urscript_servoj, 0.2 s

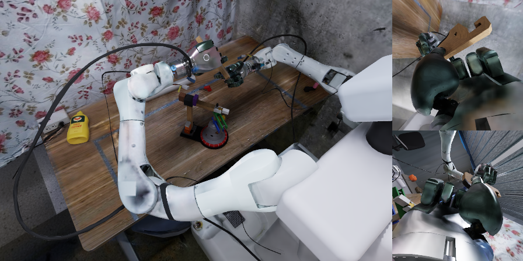R joints -27 -45 -26 -92 77 -50 56, 445 -28 402, -27 67 70, -29 -75 60, 30, tips 42 -137 243, 42 -176 243, 37 -138 147, 59 -137 142, 72 -143 123. L joints 9 57 29 -107 71 -57 37, 462 11 456, 49 -66 -57, -29 -74 60, 12, tips -29 159 228, -29 182 226, -9 153 138, 12 156 132, 27 165 118. Camera -57 482 1002, 47 -35 -81, -59 -80 0
servoj([-0.4798, -0.7803, -0.4588, -1.6068, 1.3378, -0.8709, 0.9696]) # right
rq_move(176) # right
set_thumb([0.042, -0.137, 0.243]) # right
set_index([0.042, -0.176, 0.243]) # right
set_middle([0.037, -0.138, 0.147]) # right
set_ring([0.059, -0.137, 0.142]) # right
set_little([0.072, -0.143, 0.123]) # right
servoj([0.1539, 0.9880, 0.4978, -1.8688, 1.2430, -0.9942, 0.6432]) # left
rq_move(223) # left
set_thumb([-0.029, 0.159, 0.228]) # left
set_index([-0.029, 0.182, 0.226]) # left
set_middle([-0.009, 0.153, 0.138]) # left
set_ring([0.012, 0.156, 0.132]) # left
set_little([0.027, 0.165, 0.118]) # left

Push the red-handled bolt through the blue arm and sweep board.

servoj([-0.4662, -0.8048, -0.4942, -1.5068, 1.2550, -0.8106, 1.0730]) # right
rq_move(168) # right
servoj([0.1431, 0.9811, 0.4989, -1.8720, 1.2214, -0.9961, 0.6165]) # left
rq_move(255) # left
